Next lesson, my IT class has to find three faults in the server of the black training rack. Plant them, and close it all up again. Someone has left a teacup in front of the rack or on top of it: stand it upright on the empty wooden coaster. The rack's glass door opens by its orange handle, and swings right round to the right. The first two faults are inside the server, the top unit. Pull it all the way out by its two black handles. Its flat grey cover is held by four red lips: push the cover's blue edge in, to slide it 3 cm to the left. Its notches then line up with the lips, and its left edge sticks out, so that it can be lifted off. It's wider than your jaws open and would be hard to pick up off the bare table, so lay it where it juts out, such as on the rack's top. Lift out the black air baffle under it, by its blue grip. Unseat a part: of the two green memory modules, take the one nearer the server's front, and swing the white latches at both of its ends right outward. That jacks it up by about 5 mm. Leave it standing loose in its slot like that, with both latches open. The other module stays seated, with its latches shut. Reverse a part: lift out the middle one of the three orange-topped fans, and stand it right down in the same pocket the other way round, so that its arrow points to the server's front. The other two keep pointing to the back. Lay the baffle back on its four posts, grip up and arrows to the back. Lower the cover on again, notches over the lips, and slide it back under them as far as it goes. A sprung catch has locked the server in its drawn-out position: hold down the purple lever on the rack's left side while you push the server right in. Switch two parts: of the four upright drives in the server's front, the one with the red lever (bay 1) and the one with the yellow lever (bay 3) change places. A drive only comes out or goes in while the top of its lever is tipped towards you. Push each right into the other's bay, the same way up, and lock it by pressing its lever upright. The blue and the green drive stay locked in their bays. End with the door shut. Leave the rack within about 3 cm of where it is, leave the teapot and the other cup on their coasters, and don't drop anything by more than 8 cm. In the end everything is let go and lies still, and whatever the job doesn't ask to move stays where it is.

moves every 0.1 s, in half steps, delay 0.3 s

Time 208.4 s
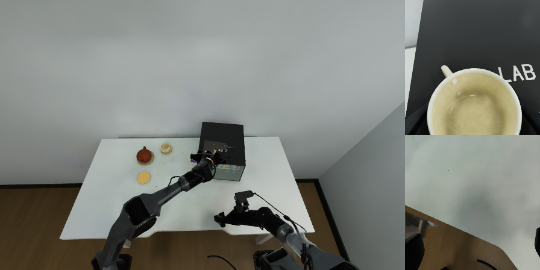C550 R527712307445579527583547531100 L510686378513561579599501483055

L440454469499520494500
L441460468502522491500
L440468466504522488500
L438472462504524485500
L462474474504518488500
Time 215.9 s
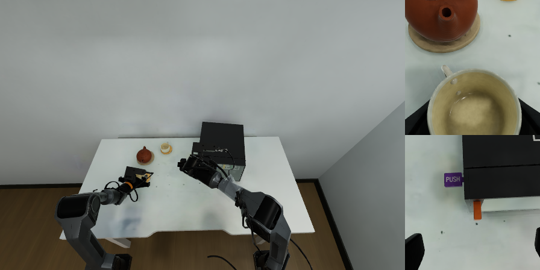C550 R498682353506586550599500488100 L417727367514563576598500481055

L507504511507502498500
L508504509505502497500
L506504508
L506502508
L508502506
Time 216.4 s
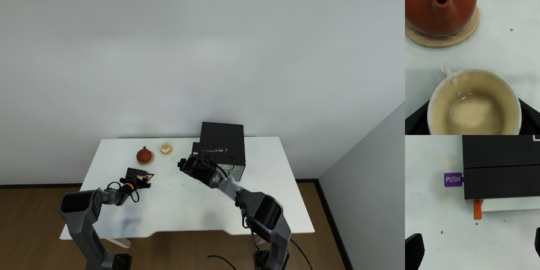C550 R498682353506586550599500488100 L417730368515563577598501481055

L506502505
L506502505
L505502504501500498523
L505502504501500498523
L505500504501500498514
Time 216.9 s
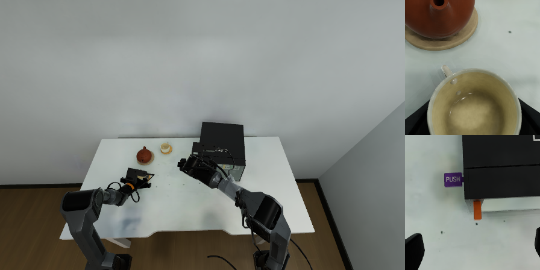C550 R498682353506586550599500488100 L418730368515561577598500480055

L505500504
L505502504
L505502504
L505500504
L505500504
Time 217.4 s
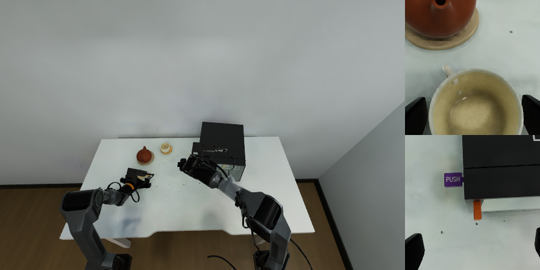C550 R498682353506586550599500488100 L418730368515562577598500481077

L505500504
L505502504
L505502504
L505500504
L505500504
L505498504
L505498504
L505498504
L505498504
L505498504
L505500504
L505500504
L505498504
L505498504
L505498504
R501514506502500501495 L502472488
R500528513502498501495 L501446473
R501532514500498500492 L501442467
R502542520500498500492 L510442459498504506500
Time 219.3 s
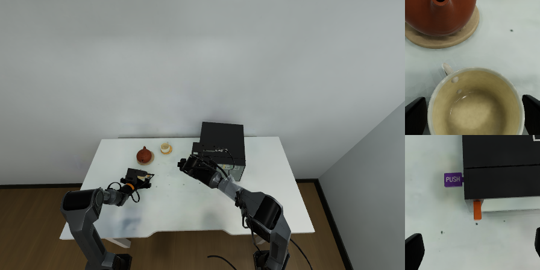C550 R498682353506586550599500488098 L417730368515561578598500481077

R503552525500498500492 L518442453497504510500
R502546520500498500492 L513462462495504509500
R500546518498498499492 L532466464496508515495
R500544518498500499492 L546464463495510519495
R502546520500500500492 L557458459494514523492
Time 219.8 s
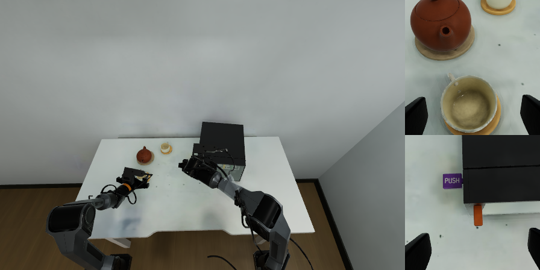C550 R499688356505586551599501489084 L419716362514560579598504480077

R503544518500500500492 L557456459495514519492
R503538515500498500492 L558454457491514514492
R501534514498498499492 L558454457491514511492
R501526511498500499492 L560450461491516505492
R501522508498500499492 L562446462489518501492
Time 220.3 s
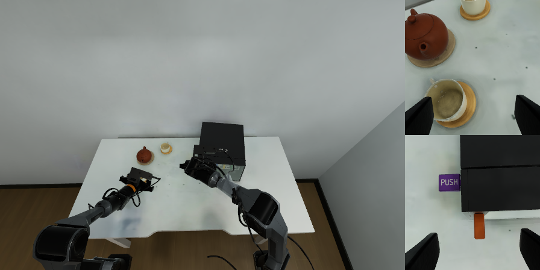C550 R499694358505586551599501490069 L430707355513564576594515471065

R501516506500500500492 L560446461488520498492
R501512506500498500492 L559450463488522493492
R501512506499500502492 L556456463488522490492
R502514504497500500492 L551462469489520488492
R502514504499500502492 L543466473490518490492
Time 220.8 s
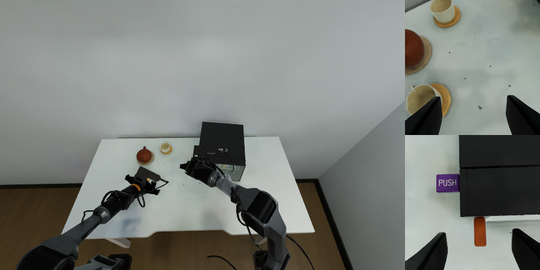C550 R499695359505586551599500490054 L442697348521569570590514459050

R500514503499500502492 L533474478494514492492
R499514502499500502492 L528478482495512493492
R500514503497500500492 L524480483495510493492
R502514501498500499492 L523480485497510495494
R502512501498500499492 L521482486497510495500
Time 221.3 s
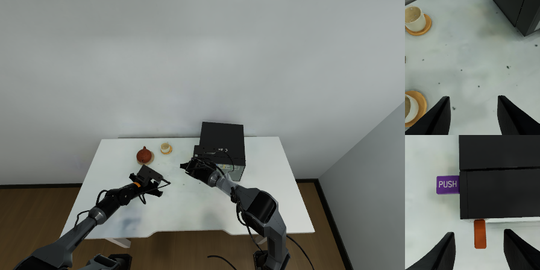C550 R499695360505586551599501490040 L449692344532571563586506450035

R502514501497500500492 L520482488497510495500
R502514501497500500492 L520482488497510495500
R502514501498500499492 L517482488498508496500
R502514501498500499492 L512486489500506497500
R502514501497500500492 L508490491
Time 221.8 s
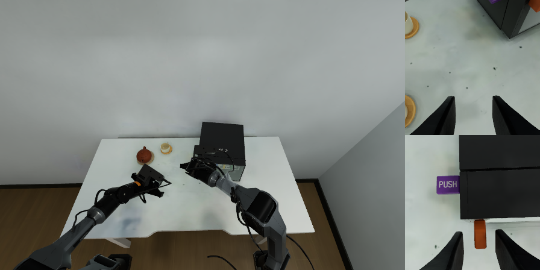C550 R499695360505586551599501490025 L453689342537571559584501445030

R502514501497500500492 L508492494
R502514501498500499493 L505494494
R502514501498500499494 L505494494
R500514503497500500495 L505494494
R500514503497500500495 L505496494
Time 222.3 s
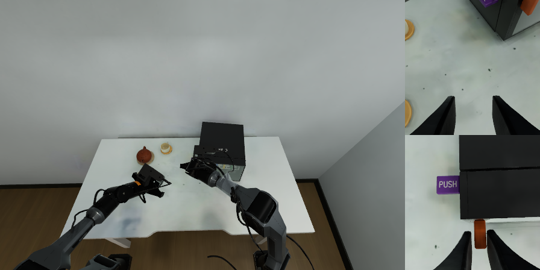C550 R499695360505586551599501489011 L453688342539571559583501444030

R500512503497500500495 L505494494
R499512502497500500506 L505494494
R499514502 L505496494
R499512502 L505494494
R499512502 L505494494
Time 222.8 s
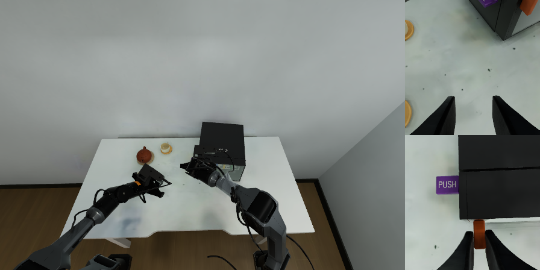C550 R499695360505586551599501489010 L454688342539571559583501444030

R499512502 L505494494
R507510472498484499500 L505494494
R513508443498470499500 L505494494
R516508443498470499500 L504496495
R522506438498466499500 L504496498
R527506429497462497500
R524506442497468497500
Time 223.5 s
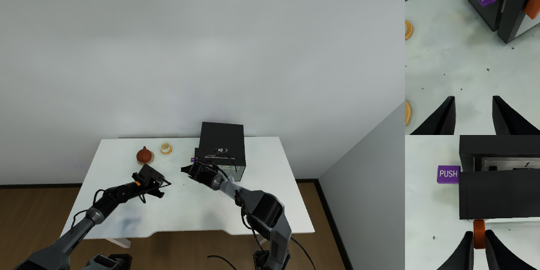C550 R500695354499586552600501500010 L454688341539571558583500444030

R530506442497466497500
R536504434500462497500
R531506446500466497500
R540504445498466496500
R545504441497462497500
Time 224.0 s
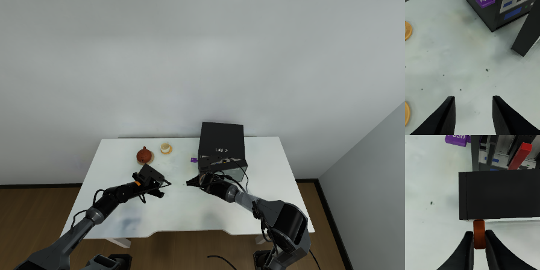C550 R505695341487586549597501523010 L454688341540571558582500443030

R539504452497466497500
R546504453497466497500
R553504451497462497500
R546504460498468496500
R550504461498466496500
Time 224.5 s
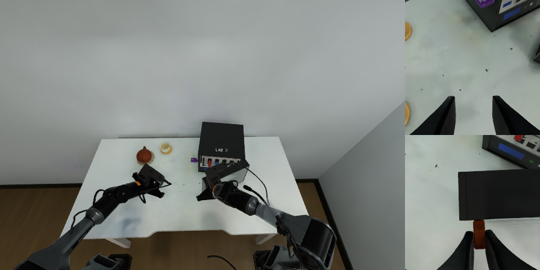C550 R513695330478588543589501545010 L454688341540571558582500443030

R560504458497464495500
R552504465497468495500
R559504466496466492500
R567506465495462491500
R556506473496470492500
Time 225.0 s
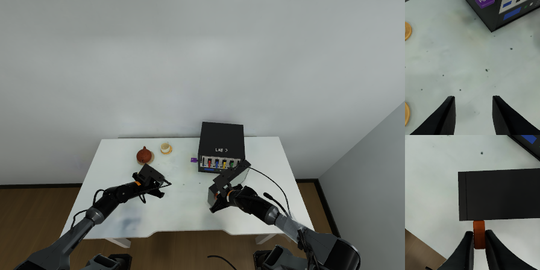C550 R523695320470589534576501565010 L454688341540571558582500443030

R561504475495468491500
R570504474494462488500
R556506481496470489500
R561504485496468486500
R571504486494464485500
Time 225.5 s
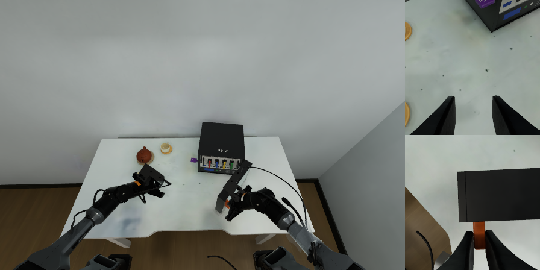C550 R535695314468592522559501581010 L454688341540571558582500443030

R587506485494458479500
R590504491493456477500
R588504497493456474500
R590506501493456471500
R589506505494458469500
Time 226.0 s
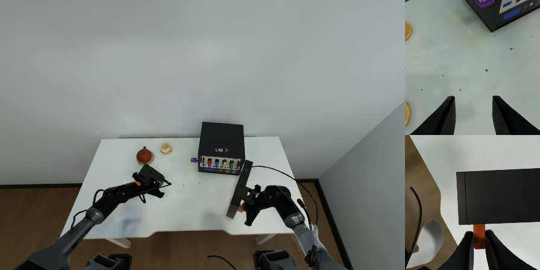C550 R550695310474596510538500593010 L454688341540571558582500443030

R588506510495458468500
R581506514497460466500
R574506517498464467500
R559506517499472473500
R549506516501476477500
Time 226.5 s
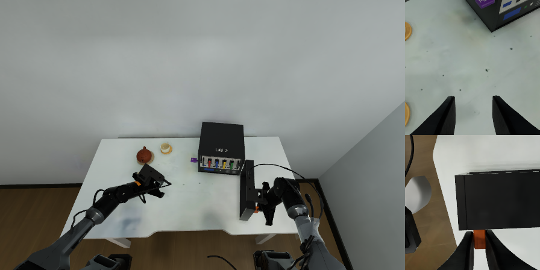C550 R566695311492600501511500599010 L454688341540571558582500443030

R541506516501480480500
R534506515501482483500
R530506514501486486500
R527506511500486487500
R525506513500488487500
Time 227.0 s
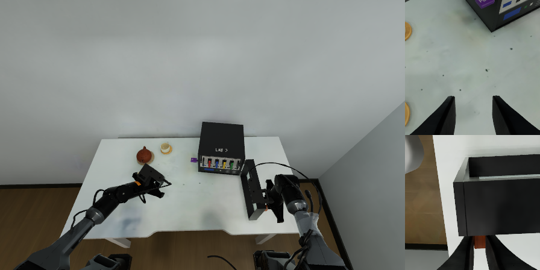C550 R575695313507600501495499600010 L454688341540571558582500443030

R524506512500488487500
R524506512500488487500
R518506510500492490500
R513508506501494493500
R509508505
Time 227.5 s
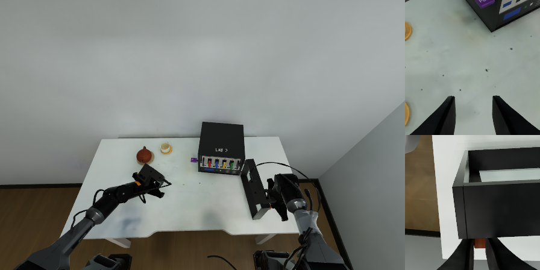C550 R579695314514599502488499599010 L454688341540571558582500443030

R507508504500498497525
R507508504500498497525
R503508503498498499515
R500508503
R499508502
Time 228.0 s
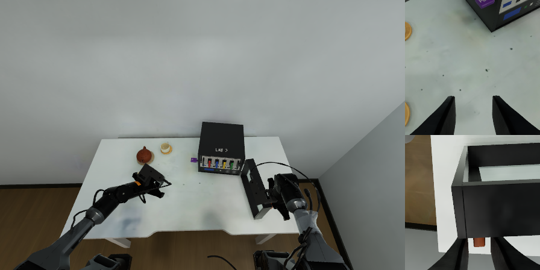C550 R581695315516599503486499599033 L454688341540571558582500443030

R499508502
R499508502
R499508502
R499508502
R500506500
R500504500
R500504497
R500504497
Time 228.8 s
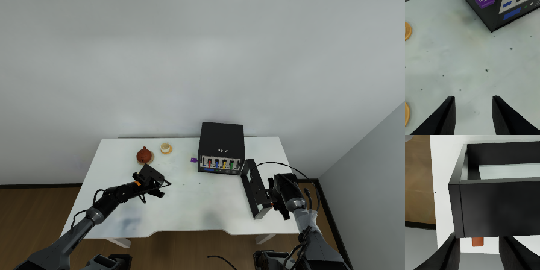C550 R581695316517599503486499599034 L454688341540571558582500443030

R500504497
hold
R500504497
hold
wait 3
R507484504510502498500 L528502510492498501500
